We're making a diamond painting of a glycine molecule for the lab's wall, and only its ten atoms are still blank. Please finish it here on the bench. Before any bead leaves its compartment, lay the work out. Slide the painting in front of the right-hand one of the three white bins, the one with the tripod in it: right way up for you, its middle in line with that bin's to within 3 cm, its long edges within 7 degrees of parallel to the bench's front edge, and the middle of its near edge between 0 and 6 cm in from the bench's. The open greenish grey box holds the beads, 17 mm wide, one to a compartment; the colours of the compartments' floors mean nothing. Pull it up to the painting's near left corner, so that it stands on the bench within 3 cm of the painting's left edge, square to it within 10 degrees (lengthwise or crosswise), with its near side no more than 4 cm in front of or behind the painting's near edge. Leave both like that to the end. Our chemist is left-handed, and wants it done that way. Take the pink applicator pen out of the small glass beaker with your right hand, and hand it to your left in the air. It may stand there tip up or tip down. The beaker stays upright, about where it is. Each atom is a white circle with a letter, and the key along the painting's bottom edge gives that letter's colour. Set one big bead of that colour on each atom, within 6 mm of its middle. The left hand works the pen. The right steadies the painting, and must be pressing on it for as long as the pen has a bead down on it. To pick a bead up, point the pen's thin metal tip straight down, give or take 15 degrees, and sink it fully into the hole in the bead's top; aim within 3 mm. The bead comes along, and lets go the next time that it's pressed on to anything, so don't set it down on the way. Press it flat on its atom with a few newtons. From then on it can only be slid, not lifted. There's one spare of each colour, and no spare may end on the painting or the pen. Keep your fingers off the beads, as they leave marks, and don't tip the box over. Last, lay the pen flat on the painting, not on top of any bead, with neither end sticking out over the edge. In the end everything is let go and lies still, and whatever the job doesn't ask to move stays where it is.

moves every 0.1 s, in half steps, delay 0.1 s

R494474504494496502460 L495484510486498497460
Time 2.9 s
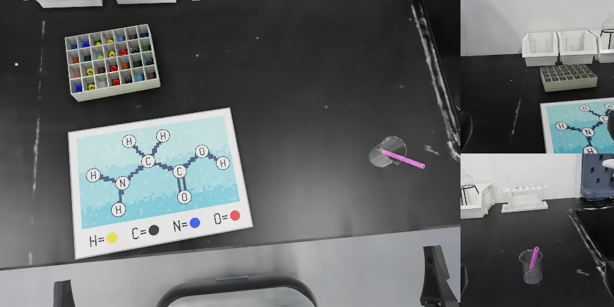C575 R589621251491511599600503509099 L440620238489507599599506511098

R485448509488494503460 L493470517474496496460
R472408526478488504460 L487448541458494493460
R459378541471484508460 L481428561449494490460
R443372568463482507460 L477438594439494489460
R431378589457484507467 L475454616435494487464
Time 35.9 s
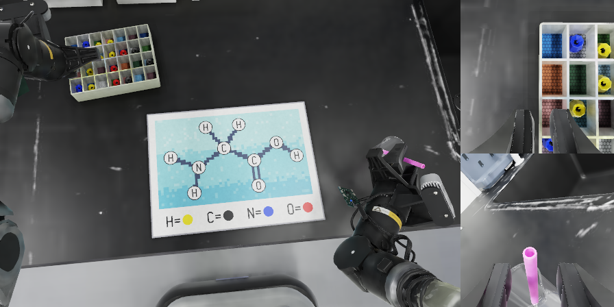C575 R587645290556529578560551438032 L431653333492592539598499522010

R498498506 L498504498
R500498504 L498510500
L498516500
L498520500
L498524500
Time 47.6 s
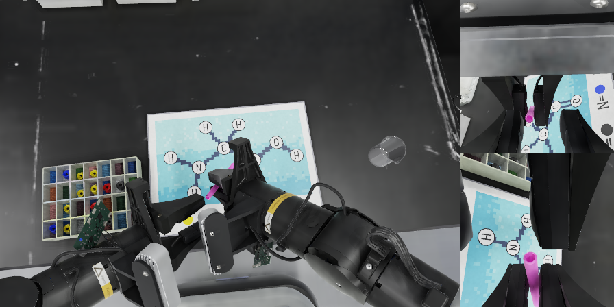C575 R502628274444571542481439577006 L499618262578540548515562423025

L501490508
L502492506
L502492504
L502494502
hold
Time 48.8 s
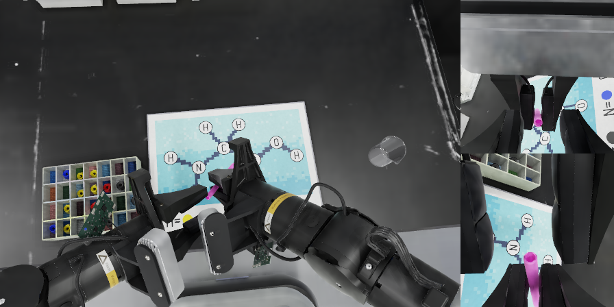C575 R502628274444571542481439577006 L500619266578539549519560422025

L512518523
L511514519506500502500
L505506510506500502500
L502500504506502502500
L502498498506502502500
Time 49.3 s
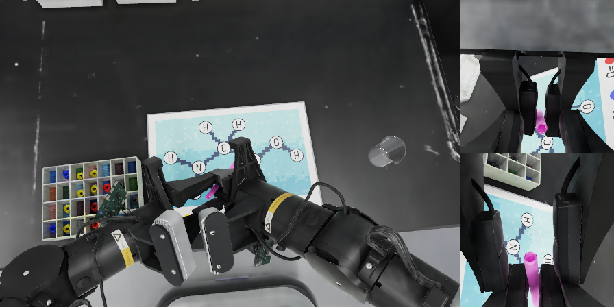C575 R502628274444571542481439577006 L502623270578538550520560423025

L502496498
L502496496
L500498496
L500498496502502502474
L500498496502502502474
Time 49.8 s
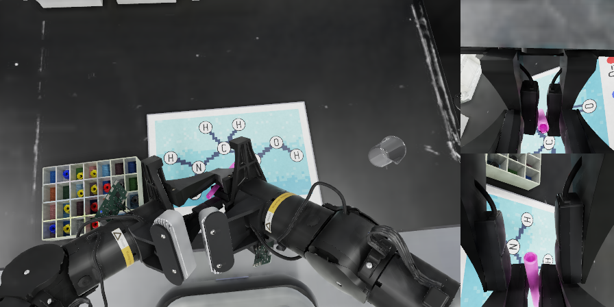C575 R503628274444571542481439577006 L502623271578538550520561423018

L500498496502502502488
L500496496502502502494
L502498496502502500494
L502498498502502500494
hold
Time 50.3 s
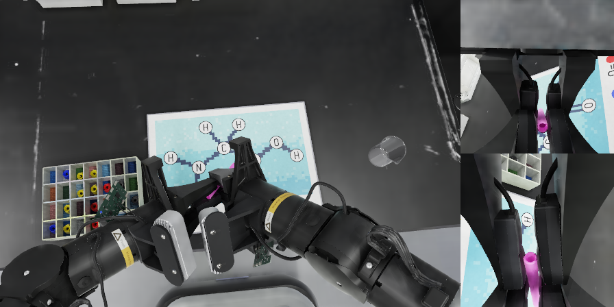C575 R503628274444571542481439577006 L502623270578538550519561423006

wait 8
R500500500500500500521
R500500500500500500521
R500500500500500500514
hold
L496502502
L496502502
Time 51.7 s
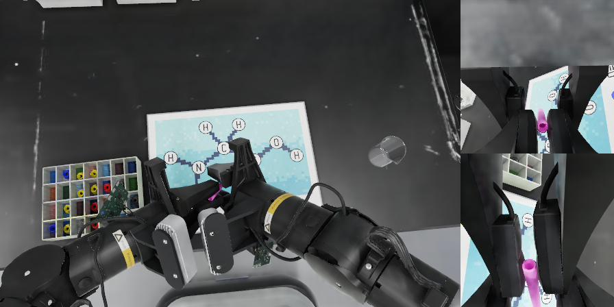C575 R502628274444571542480439577026 L503623270579538549517563424006

R520492500 L496502504
R540486499 L496502502
R572488504498510502474 L478496522498484500494
R594492507494518504474 L461488541502472500494
R599522516485540513489 L433480565502456500494
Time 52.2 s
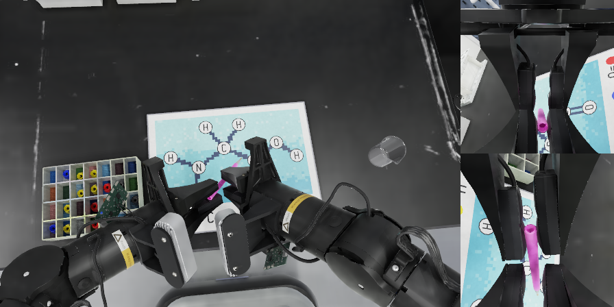C575 R509626274444571543483439577006 L502622271577538551520562424006

R595546521478554520500 L412472579502444498494
R589562523474566530500 L385466583500432498494
R585564523475570534500 L369464582498426496494
R583562512475568540500 L356468569494422496494
R580558504477566542500 L349474555490424493494
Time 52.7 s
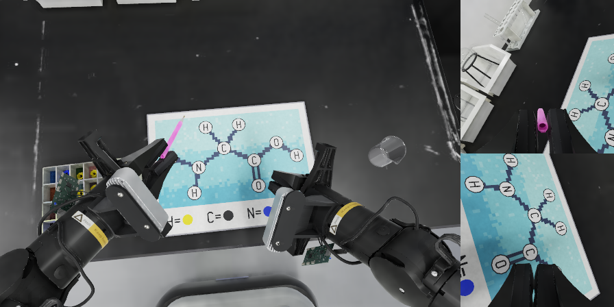C575 R527636276452570553524453585000 L483617285550537578551560439006

R577556494474562546500 L349482531485426491494
R573554486472562552500 L353488513481428488494
R564556475472556554500 L362496491477430484494
R557558464472548554500 L369502478473432480494
R538560471479534540500 L385512459470436476494
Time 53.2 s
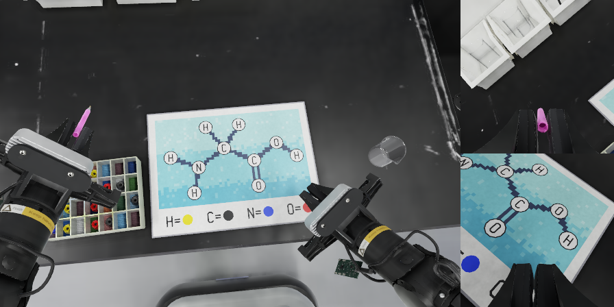C575 R542648272456566561570483569000 L453615289508546588582547468006

R524566480486522529500 L398518446466442473494
R511548491493510513500 L425524432462450469494
R506528496496504506500 L444526423461454465494
R506514500 L470530419461464463494
R506514498 L490534417461470461494
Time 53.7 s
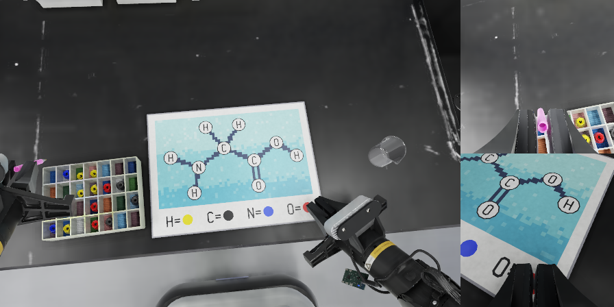C575 R546655269453563562580500560000 L436620275488569572599516501006

R504514498 L501546440470482472494
R504514498 L501556462479492482494
R504512498 L495544482488500497494
R502508498 L493532489492502503494
R502504498 L490518497495504508494
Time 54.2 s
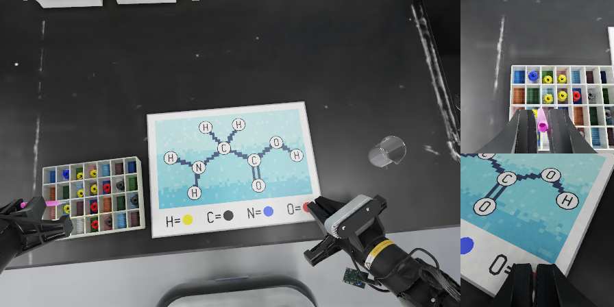C575 R546656269454564562580500560000 L438626265496580559599496512006

L488514499497504508494
L488514499497504508494
L490514499497504510494
L492510499497504508494
L492508499496502506494
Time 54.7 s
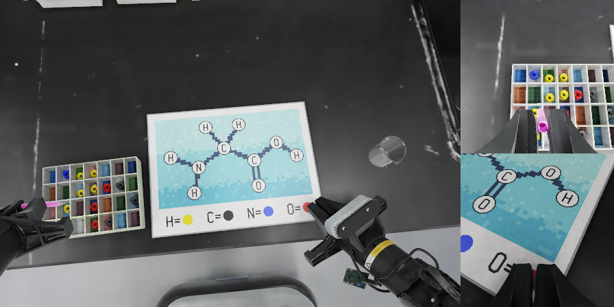C575 R546657269454564562580501560000 L438627265495580560599497512006

L494506500
L496504500
hold
hold
hold
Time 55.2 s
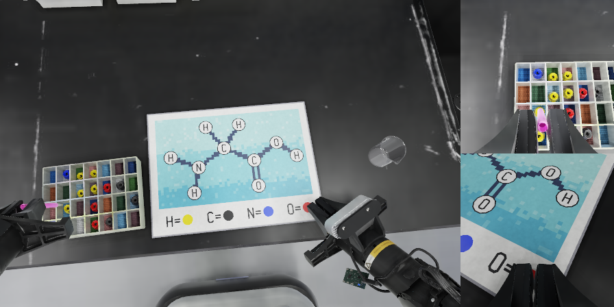C575 R547657269454564562580501560000 L437628265494581558599499511006

hold
L500508498
L498516494
L498522496
L500526498
L502518500
L502510500
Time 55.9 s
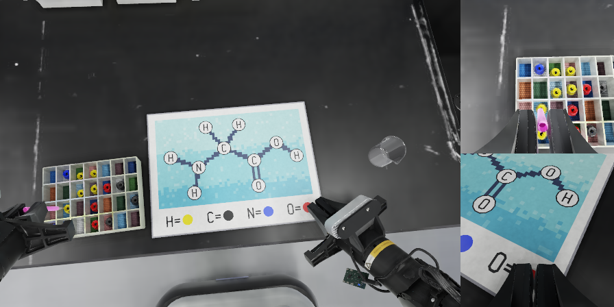C575 R547657269454564562580501560000 L436631264494582557599500511006

L500506500
L500504500
L502504500
hold
hold
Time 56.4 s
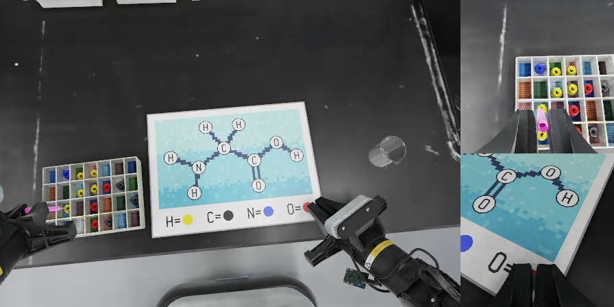C575 R547657269454564562580501560000 L436632264494581558599500510006

hold
L500510500
L500518500
L500520500
L500520502
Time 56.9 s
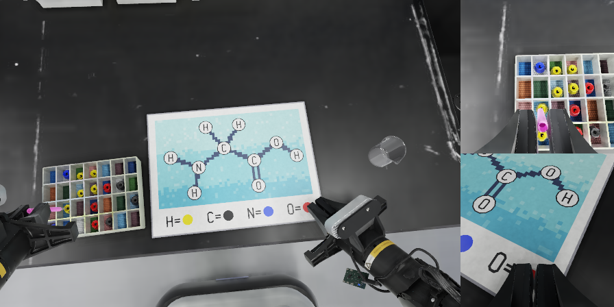C575 R547657269454564562580501560000 L436634264494581558599500511006

L502512500
L502506500
hold
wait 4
R498510498 L500490498504498500494
R496520498 L500478498510498501494
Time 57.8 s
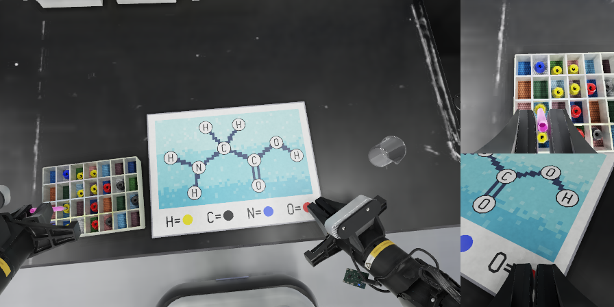C575 R547657269454564562580501560000 L436635264494581558599500511006

R496522498 L500460498504500500494
R496518498 L500442500498500500494
R498514498 L500428502
R498514498 L500422500
R498512498 L512420505502504502494
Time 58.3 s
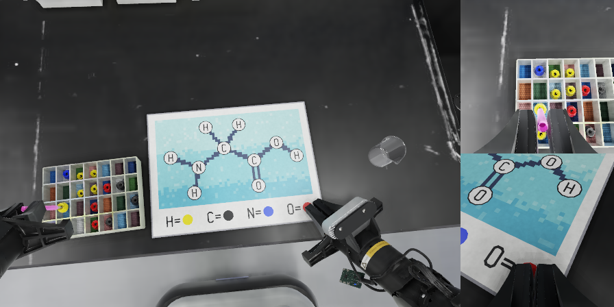C575 R546660269454564562581501559000 L436628264494582558599499511006

R500514496 L523418510502508502494
R502514494 L558442531502520502494
R503514492 L589468549502530502494
R503514492 L615490565502538502494
R505514492496498494500 L629496574502542502494
